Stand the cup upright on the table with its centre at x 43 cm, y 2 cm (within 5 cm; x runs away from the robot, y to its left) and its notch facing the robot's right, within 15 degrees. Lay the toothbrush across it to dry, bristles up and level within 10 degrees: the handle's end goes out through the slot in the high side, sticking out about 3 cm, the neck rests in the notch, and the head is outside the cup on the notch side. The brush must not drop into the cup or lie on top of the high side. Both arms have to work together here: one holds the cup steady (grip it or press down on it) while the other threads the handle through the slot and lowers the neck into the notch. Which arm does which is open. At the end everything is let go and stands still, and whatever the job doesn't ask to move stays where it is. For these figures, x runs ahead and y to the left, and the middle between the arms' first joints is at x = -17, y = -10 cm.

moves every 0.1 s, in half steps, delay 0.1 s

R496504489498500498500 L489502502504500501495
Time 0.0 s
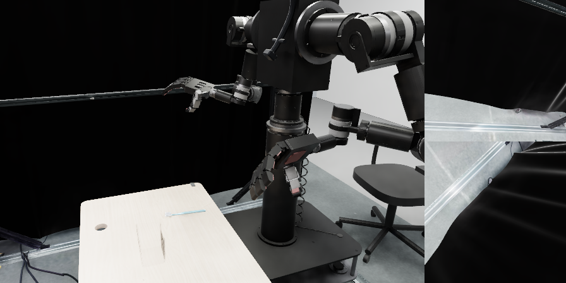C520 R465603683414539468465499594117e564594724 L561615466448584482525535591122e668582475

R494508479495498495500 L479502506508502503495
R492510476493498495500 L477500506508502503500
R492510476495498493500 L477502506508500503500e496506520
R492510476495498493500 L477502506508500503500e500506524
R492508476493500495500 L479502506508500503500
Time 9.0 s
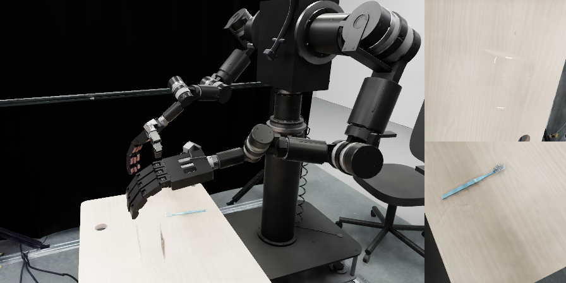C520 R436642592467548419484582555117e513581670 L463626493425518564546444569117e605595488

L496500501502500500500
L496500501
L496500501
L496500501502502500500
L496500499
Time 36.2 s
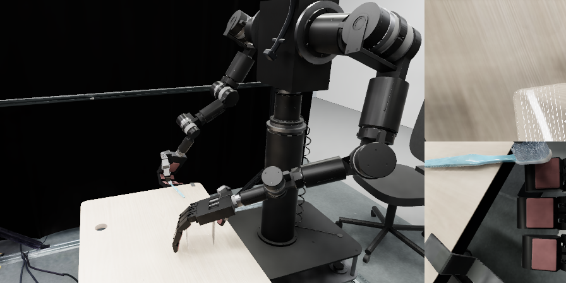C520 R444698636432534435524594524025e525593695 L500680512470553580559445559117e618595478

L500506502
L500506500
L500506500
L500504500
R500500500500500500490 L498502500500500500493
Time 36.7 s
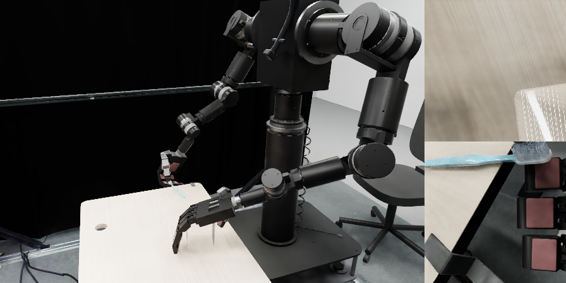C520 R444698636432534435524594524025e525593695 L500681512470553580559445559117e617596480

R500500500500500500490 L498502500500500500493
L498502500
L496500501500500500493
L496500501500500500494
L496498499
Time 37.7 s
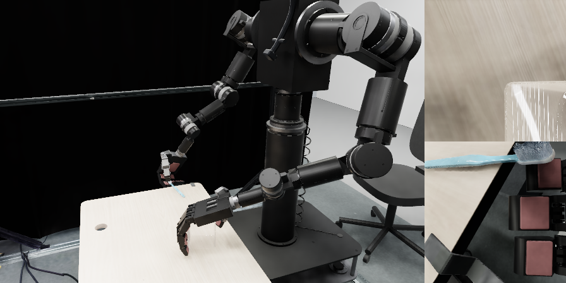C520 R444698636432534435524594524015e526593695 L498681512470552580559445559096e616596479

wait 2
R500488500 L500494500
R500476500 L500488500
R500472502 L500486500
R500472502 L500486500
R500474500 L500486500
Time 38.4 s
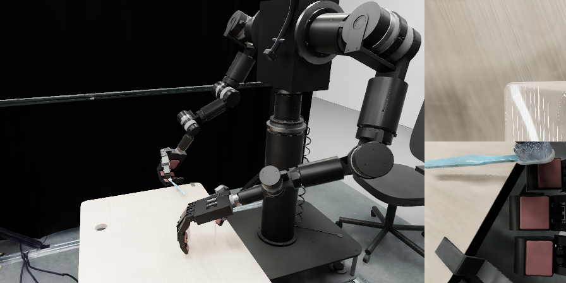C520 R444693636432534435524594524015e528593697 L498679512470553580559445559096e616595477

R500474498 L498486500
R499474496 L498486502
R497474495 L497486504
R497472495 L497486504
R499472496 L497486504
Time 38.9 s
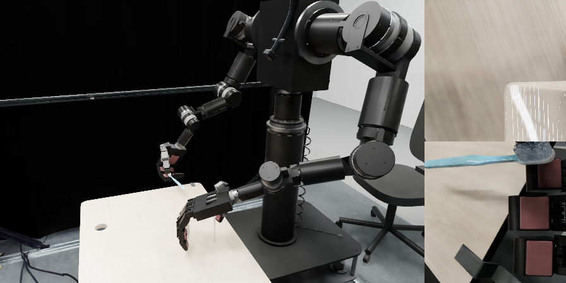C520 R444685635432534435524594524015e530594699 L498675512470553580559445559096e616595474

R500486498 L498492502
R497488491498502500500 L495492507500496500500
R495482485 L491488515500494500500
R495478483 L488486520500496500500
R495478483 L489488518500496500500
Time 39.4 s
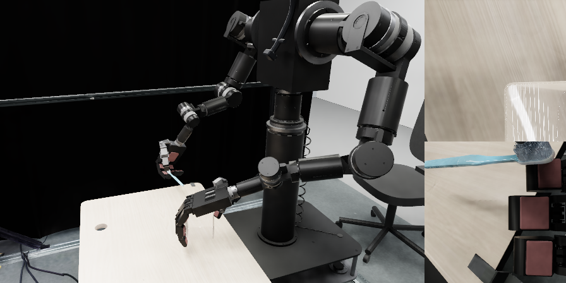C520 R444680633432534435525594523015e530594698 L497672514468553579557445561096e615595476

R495480481 L489486518502494500500
R495480481498500500500 L489486518500494500500
R496484487 L491490515
R494484487 L491492517502496500500
R495482483 L489490516502494500500
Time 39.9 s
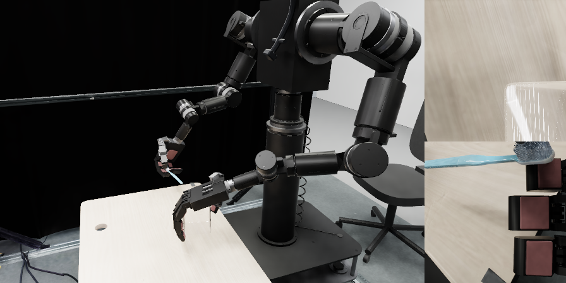C520 R443675629432534435525594523015e529594696 L494669519464553577555445563096e614596482

R493482481 L489488518500494500500
R494482479498500500500 L488488520
R496480479 L488488520500496500500
R495480481 L489486518500494500500
R493482481 L488486520500494500500
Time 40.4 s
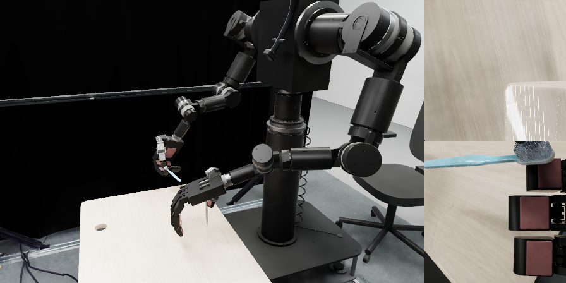C520 R441670623432534435525594522015e528593692 L490666523460553575551445566096e613596490

R496490489 L492492513
R496488487498502500500 L494494513502496500500
R495482483 L491490517500494500500
R495480481 L488488520500496500500
R495482481 L488488520502496500500
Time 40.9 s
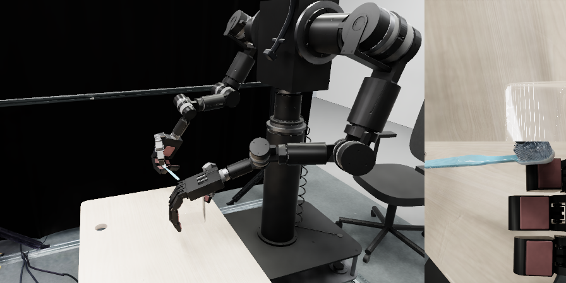C520 R440666619432533435526594521015e526592689 L488663527457553573548445568096e611596497

R494482479498500500500 L487488518500494500500
R494480479 L489488518500494500500
R495480481 L488488520500494500500
R496488489 L494494513
R496488487 L494492513500498500500
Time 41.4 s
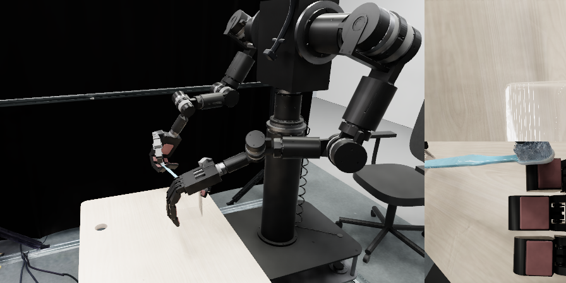C520 R439661614432533435526594520015e524590686 L485660532453553571544445571096e608595505

R495484483498500500500 L489490516500496500500
R495482481 L487488518500494500500
R495482481 L489488518500494500500
R493480481 L488486520500496500500
R493480481498502500500 L486486520500496500500
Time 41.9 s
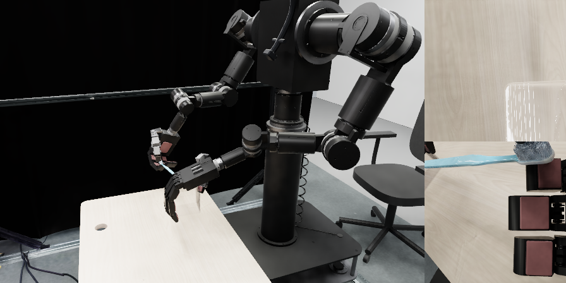C520 R438657609432532434526595520015e523589683 L482658536450553568541445573096e606594511

R496482479 L486488520502494502500
R498490487 L494494511
R498490487 L494492511498498500500
R497484481 L487488518500494500500
R496482479 L486486522500494500500e476492510
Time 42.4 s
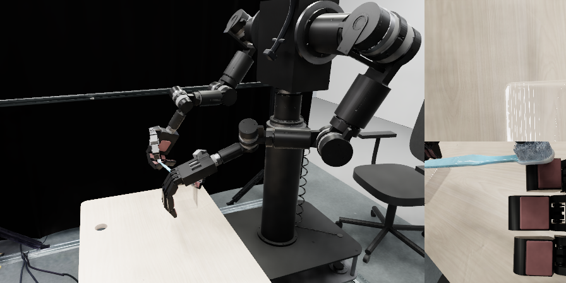C520 R437653605431532435526595519015e521587679 L479655540446552566538445574096e603592517

R496482479498500500500 L486486520500494500500e475494506
R498482477 L484484520500496500500
R498484479 L486486520498496500500
R497488483 L489490516500496500500
R503492482 L496494509
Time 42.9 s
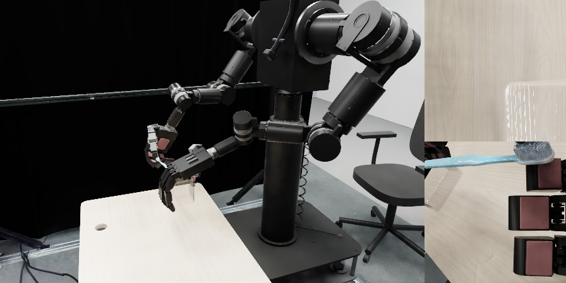C520 R436648599431531435526595518015e519585675 L476652545443553563534445576096e597590520

R508494477
R511494474 Le491504482
R511494474 Le489504480
R509494475
R505496483
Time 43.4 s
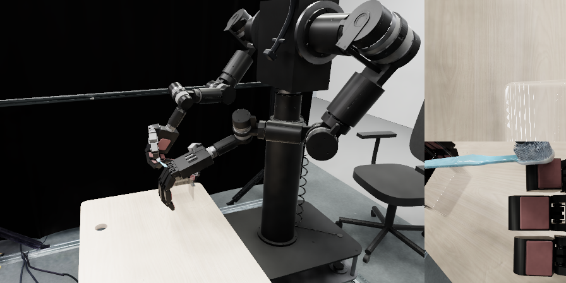C520 R438647593431531435526595518015e519583671 L475651546443553563534445576096e596590519

R509498483
R512500478
R512500478 Le489502482
R512500480 Le489502482
R511500482
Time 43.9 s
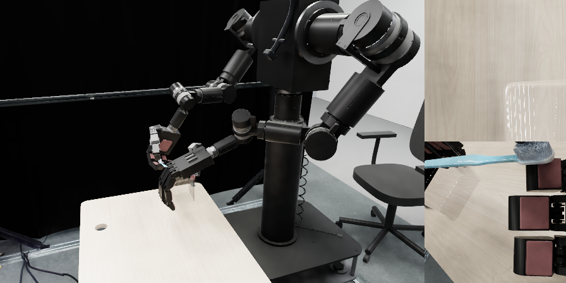C520 R441646588431531435526595518015e519582667 L475651546443553563533445576096e595590518

R509500483e492496499
R507500485e489498502
R504500489
R506500489
R506500489 Le489502484
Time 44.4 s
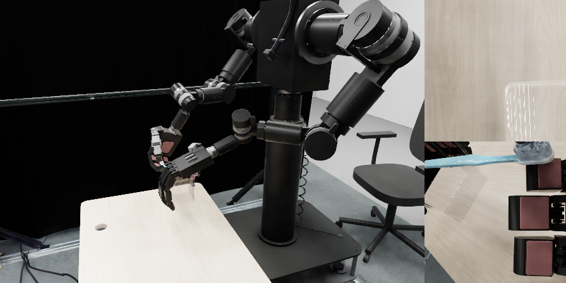C520 R443647584431531435527595518015e518581665 L475651546443553563533445576096e595590517

R506500489 Le489502482
R506500491
R505500493
R503498492e489500504
R503498492e487500506
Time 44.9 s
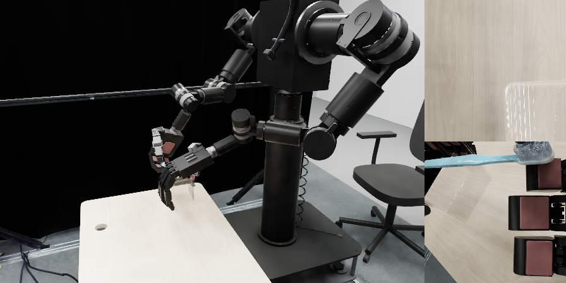C520 R445646581431531435527595518015e519580664 L475651546443553563534445576096e594591515

R501500494
R503502494
R503500496 Le490500486
R503500496 Le489500484
R501500494
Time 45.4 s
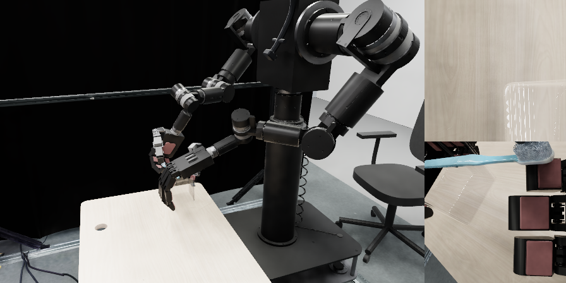C520 R445647580431531435526595518015e517579664 L475651546443553563533445576096e593591514

R501500496
R503498496e491500506
R503500496e488500508
R500500498
R503500496
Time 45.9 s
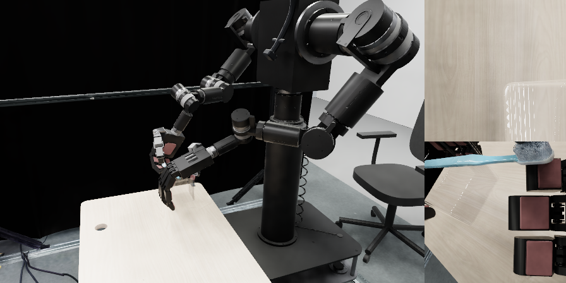C520 R446646578431531435526595518015e516579664 L475651546443553563533445576096e592591513

R501500496
R501500496 Le490500488
R503500496 Le490500488
R503500496
hold
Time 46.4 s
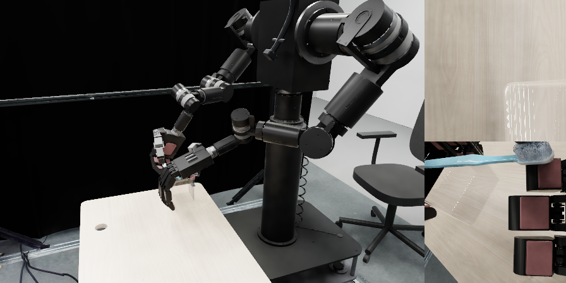C520 R447647577431531435526595518015e516578663 L475651546443553563534445576096e591591512

Re491500506
Re490502508
hold
hold
hold
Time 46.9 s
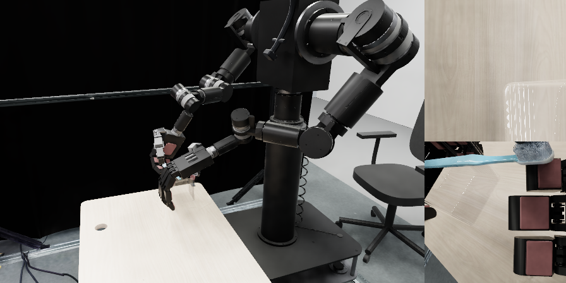C520 R446647577431531435526595518015e515578663 L475651546443553563533445576096e591591511

hold
hold
hold
hold
R507498497501504496500
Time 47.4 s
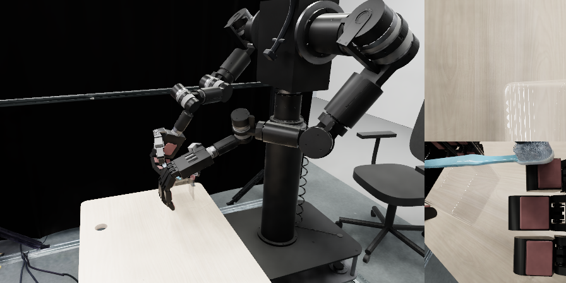C520 R447647577431531435526595518015e515578663 L475651546443553563533445576096e591591511

R513498494503508494500
R514498490503508494500
R514496490503508494500
R514496492505508495500
R516498491505508495500
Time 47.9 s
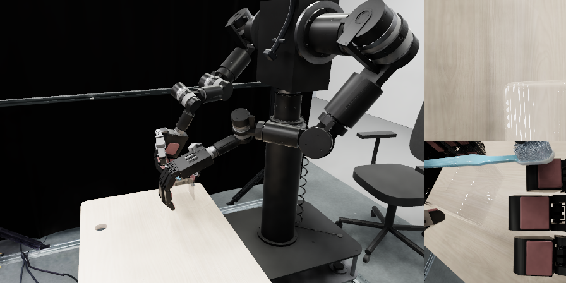C520 R450646576428537441533593518015e515575658 L475651546443553563533445576096e591591511

R514498488503506496500
R513498486501504496500e490486486
R511498482e488486488
R506498481
R504500487
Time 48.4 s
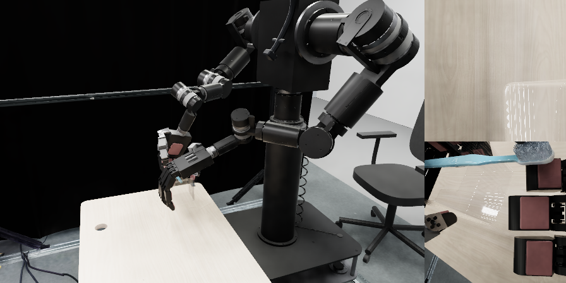C520 R453646572427540445536591518015e513571653 L475651546443553563533445576096e591591511

R506500487
R507500485
R506500487
R504500489
R501500492
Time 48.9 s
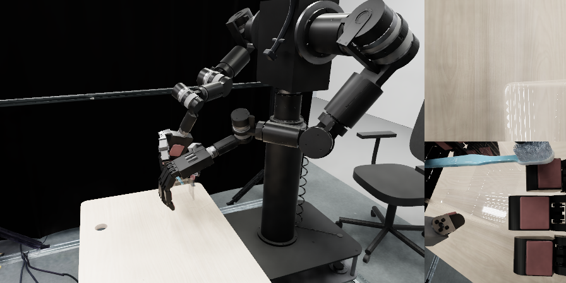C520 R455646569427540445536591518015e514568650 L475651546443553563533445576096e591591511

R503500492498500500500
R504502491
R503502492
R503500492
R503500492
